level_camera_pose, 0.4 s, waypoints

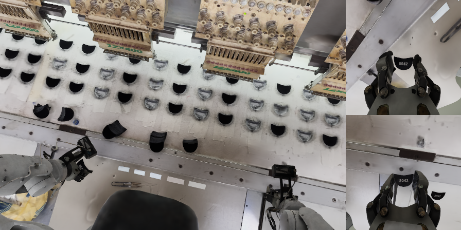R 357 1144 46, 2 90 44, 100 0 -6, 50. L -317 1157 132, 30 92 23, 59 1 -81, 50. Camera 1194, 0 96 27, 100 0 0
R589786261502590544600500494050 L421789283530592523559501419050

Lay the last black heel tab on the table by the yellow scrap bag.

R598788249504590543600499492046 L419794281530593522559501419046
